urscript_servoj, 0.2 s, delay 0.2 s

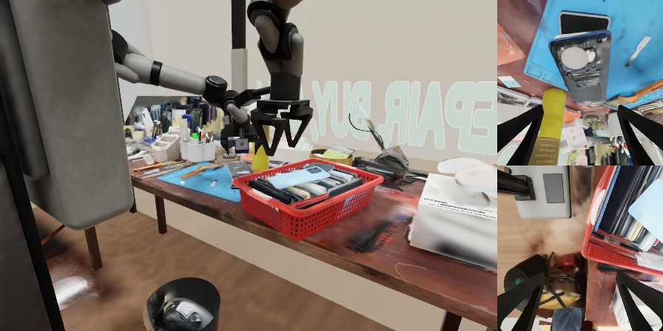R joints -54 73 -75 -142 -6 58 -57, 297 -175 224, -2 1 -100, 100 1 -2, 89. L joints -41 26 -58 -83 -67 0 -72, 537 111 118, 33 24 -91, -62 79 -2, 89. Camera -165 -428 349, 77 56 -30, 59 -81 0
servoj([-0.9458, 1.2777, -1.3132, -2.4767, -0.1030, 1.0138, -1.0033]) # right
rq_move(3) # right
servoj([-0.7105, 0.4485, -1.0197, -1.4546, -1.1671, 0.0023, -1.2614]) # left
rq_move(3) # left

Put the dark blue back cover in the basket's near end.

servoj([-0.6777, 0.4005, -0.9924, -1.3830, -1.1746, 0.0684, -1.2863]) # left
rq_move(1) # left
